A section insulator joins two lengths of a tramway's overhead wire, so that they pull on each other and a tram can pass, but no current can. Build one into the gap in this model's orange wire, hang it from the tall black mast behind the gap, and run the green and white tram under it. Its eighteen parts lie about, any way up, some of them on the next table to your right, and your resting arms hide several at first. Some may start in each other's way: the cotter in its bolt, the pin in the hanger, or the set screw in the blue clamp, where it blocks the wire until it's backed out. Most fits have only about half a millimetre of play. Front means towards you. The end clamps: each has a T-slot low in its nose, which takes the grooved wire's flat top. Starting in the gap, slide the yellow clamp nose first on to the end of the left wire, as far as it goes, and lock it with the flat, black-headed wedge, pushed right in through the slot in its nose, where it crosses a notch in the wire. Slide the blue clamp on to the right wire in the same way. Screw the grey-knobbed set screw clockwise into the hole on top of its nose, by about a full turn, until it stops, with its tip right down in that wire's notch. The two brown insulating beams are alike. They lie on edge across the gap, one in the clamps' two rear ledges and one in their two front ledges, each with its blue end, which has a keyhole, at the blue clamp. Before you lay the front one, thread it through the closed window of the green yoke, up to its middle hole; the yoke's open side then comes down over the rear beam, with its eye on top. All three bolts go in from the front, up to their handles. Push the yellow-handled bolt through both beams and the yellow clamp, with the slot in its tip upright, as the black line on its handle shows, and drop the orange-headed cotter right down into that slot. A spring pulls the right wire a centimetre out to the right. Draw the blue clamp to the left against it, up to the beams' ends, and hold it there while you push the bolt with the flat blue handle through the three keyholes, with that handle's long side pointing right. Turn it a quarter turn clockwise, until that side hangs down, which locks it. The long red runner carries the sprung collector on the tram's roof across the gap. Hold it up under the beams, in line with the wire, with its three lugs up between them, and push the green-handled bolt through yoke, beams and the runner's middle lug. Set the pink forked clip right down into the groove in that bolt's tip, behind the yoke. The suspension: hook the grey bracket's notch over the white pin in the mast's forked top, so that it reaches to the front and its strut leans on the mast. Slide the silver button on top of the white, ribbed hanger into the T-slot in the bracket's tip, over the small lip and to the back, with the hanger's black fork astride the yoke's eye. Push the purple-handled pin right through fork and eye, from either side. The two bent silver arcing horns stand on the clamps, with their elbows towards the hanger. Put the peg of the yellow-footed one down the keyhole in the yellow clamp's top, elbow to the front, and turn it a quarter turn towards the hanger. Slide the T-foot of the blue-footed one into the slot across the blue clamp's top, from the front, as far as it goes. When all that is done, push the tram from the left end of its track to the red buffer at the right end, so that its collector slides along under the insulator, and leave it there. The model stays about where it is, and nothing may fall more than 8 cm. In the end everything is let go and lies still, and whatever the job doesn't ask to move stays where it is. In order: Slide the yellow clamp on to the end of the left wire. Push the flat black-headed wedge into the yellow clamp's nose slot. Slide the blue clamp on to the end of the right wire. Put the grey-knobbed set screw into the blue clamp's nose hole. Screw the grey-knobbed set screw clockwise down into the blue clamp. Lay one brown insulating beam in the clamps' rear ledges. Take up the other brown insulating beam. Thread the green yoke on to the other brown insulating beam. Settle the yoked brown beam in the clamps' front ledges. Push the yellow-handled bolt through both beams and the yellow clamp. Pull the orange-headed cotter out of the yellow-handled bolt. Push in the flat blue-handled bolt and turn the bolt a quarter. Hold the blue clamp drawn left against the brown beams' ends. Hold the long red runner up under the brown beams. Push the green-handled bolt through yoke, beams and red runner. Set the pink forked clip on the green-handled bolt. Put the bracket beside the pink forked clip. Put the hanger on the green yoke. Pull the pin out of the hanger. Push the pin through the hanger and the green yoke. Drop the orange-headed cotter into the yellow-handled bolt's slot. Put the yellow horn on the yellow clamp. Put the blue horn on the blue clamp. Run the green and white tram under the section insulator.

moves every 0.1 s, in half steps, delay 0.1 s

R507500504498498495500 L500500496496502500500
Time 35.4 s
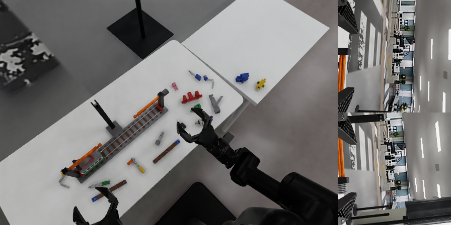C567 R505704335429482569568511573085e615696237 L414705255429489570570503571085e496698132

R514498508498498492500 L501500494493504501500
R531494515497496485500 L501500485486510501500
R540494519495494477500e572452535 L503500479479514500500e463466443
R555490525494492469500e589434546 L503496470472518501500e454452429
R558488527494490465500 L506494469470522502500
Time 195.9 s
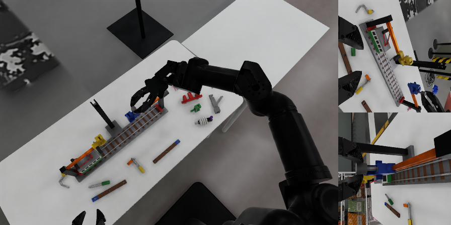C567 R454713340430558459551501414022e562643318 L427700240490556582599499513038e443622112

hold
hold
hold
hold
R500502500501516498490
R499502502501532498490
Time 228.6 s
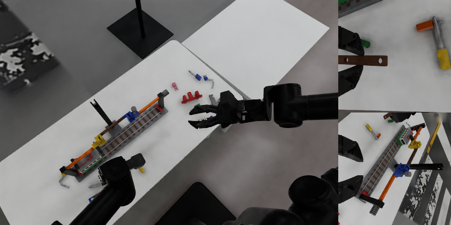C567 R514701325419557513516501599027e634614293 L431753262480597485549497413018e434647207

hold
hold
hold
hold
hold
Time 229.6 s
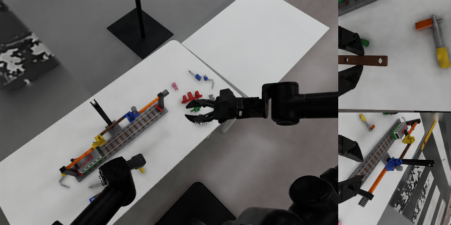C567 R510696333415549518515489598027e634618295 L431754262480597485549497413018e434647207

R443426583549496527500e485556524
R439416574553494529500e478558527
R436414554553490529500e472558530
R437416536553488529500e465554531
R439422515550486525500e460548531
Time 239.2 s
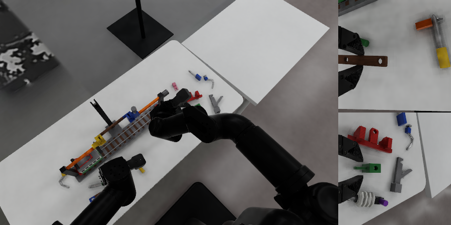C567 R523752358560571537549504413027e532654300 L431754262480597485549497413018e434647207

hold
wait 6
R501502503
R503506504498500499500
R504514505
R508518507496500498500
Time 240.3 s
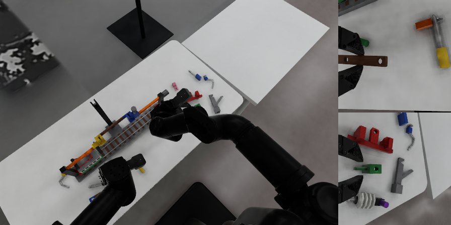C567 R524753358560571537549503413027e532655300 L431754262480597485549497413018e434647207

R509518505
R508516507
R507516504498502499500
R508516502
R508514502
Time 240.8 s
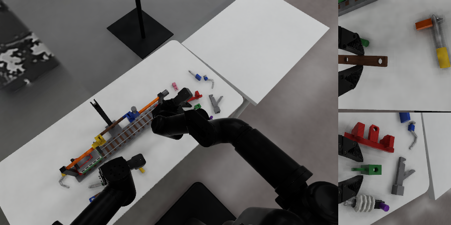C567 R525757360561571535549501413027e533659298 L431754262480597485549497413018e434647207

R506514501
R504512502
R504512502
R504510502
R503508499
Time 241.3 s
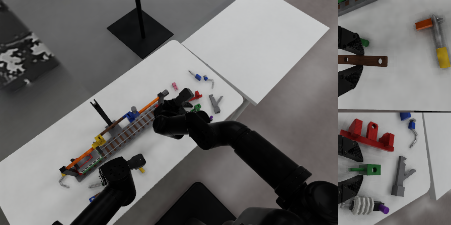C567 R527760361561571535548501412027e533662297 L431754262480597485549497413018e434647207

R501506498
R500506500
R498504499
hold
R497502496
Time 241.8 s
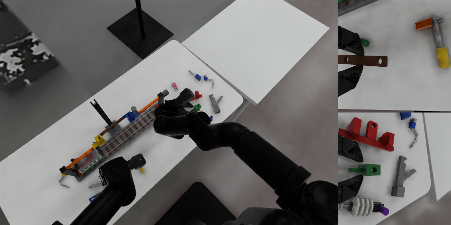C567 R528761361561571535548501412027e533664296 L431754262480597485549497413018e434647207

hold
hold
hold
hold
R500500500500498500473
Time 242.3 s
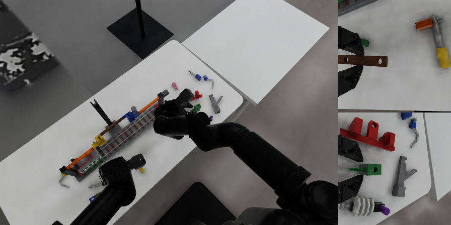C567 R527761361561571535549501413027e533664296 L431754262480597485549497413018e434647207

R500500500500500500473
R502498501500500500480
R502498501500500500495
R500500500500500500494
R501498503500500500494
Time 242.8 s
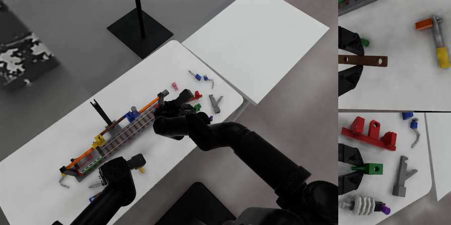C567 R527761360561571535549501413006e533663296 L431754262480597485549497413018e434647207

R502498501
R502498496
R503492499
R500488500
R498482499
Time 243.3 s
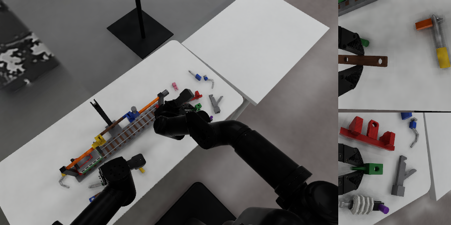C567 R528760360561571535549501413006e533661297 L431754262480597485549497413018e434647207

R496478498
R494466499
R492454498
R494456499
R495466497
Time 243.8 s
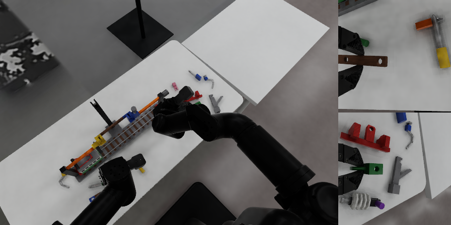C567 R526753360561571535549501413006e534654301 L431754262480597485549497413018e434647207

R499484497
R500494500
hold
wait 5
L500494500501496498490
L501490503502492496490
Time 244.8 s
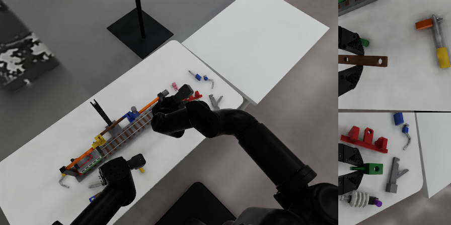C567 R526749359561571535549501413006e534651303 L431754262480597485549497413018e433647206

L504482505507486492490
L506474506508480489490
L506468506512472486490
L509464509513468484490
L509464509513468484490
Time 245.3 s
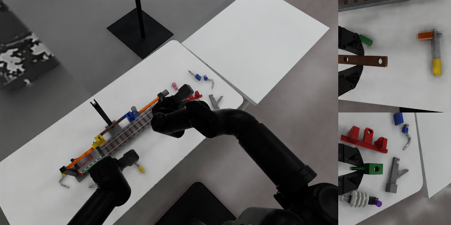C567 R526749359561571535549501413006e534651303 L432748262491599488564497423018e431647202

L509464512514468483490
L510468510514468483490
L508468511513466484490
L510470510513468484490
L509470509516468484490
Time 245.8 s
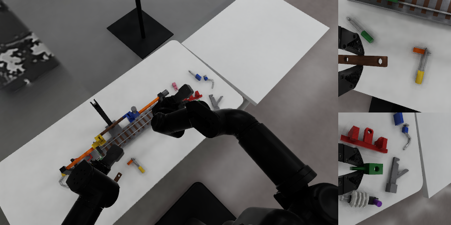C567 R526749359561571535549501413006e534651303 L434740264507600499583494444018e428650194

L509470509514466483490
L509470509514466483490
L509472512514468483490
L508474507514468483490e494508469
L507472508514466483490e490494469
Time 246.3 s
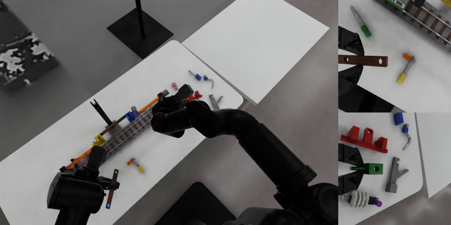C567 R526749359561571535549501413006e534651303 L437733265520597514594486469018e427658186

L494468511515464485490
L493470512515464485490
L502476508513466484490
L499478506511466483490
L499478506511466483490
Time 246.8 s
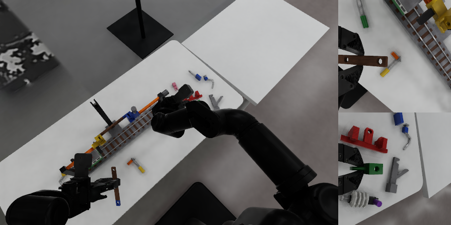C567 R526749359561571535549501413006e534651303 L438726267526591532597474495018e427661178

L500480504513464484490e498510442
L500482504514464483490e493496430
L496488498510468485490
L509488500510470485490
L507484504512468486490
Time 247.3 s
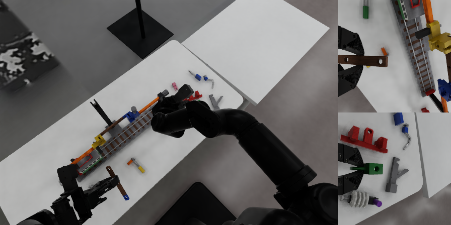C567 R526749359561571535549501413006e534651303 L439721269526582550589459519018e427664164

L505484503513466484490
L508486502511468483490
L508486502511468483490
L510484503511468483490
L509486500511468483490
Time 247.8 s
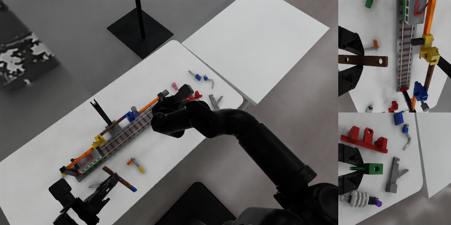C567 R526749359561571535549501413006e534651303 L440716270520572566574445539018e432668149

L511486501513468484490
L509486500513468484490
L511488501511468483490
L510488503511468483490
L512488502511468483490
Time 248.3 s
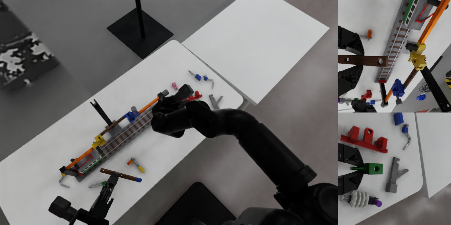C567 R526749359561571535549501413006e534651303 L441712271508562578552431550018e438672137

L512488502511468483490
L512488502512468482490
L512488502514468483490
L511490504513468484490
L513492505512468482490
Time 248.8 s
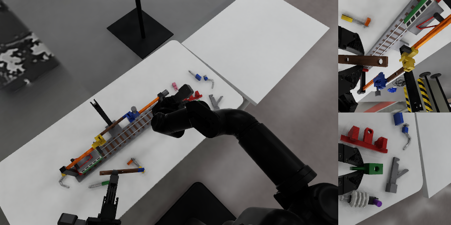C567 R526749359561571535549501413006e534651303 L442709272491553584526419553018e449679132

L513492505512468482490e554546505
L514494503512470482490e559546509
L516496504512470482490
L514498503512468482490
L516500504513468480490
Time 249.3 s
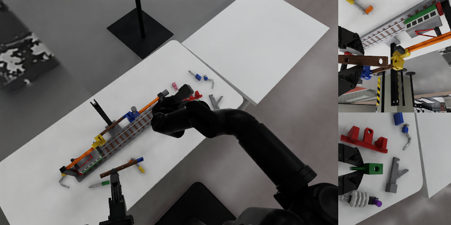C567 R526749359561571535549501413006e534651303 L443706274473545585500412547018e464691134

L516502504513470480490
L513504505510472482490
L511506504509476484490
L511506504507484488490
L508506502504490493490
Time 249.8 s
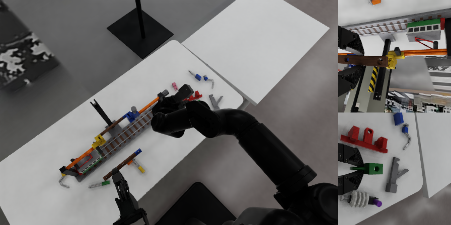C567 R526749359561571535549501413006e534651303 L444706274458542581477409535018e481701141

L504502502502494496490
L504504502
hold
hold
hold
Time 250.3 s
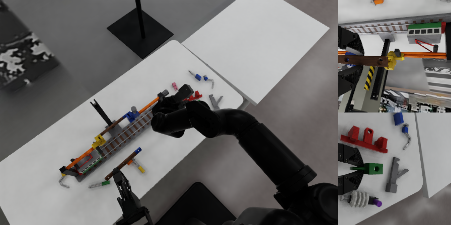C567 R526749359561571535549501413006e534650303 L445706275456541580474409533018e485702143

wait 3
R496492495503504504494
R490482490503506506494
R475466479501512514494
R464454471503516520494
R453440465504522525494
R447436455502524529494
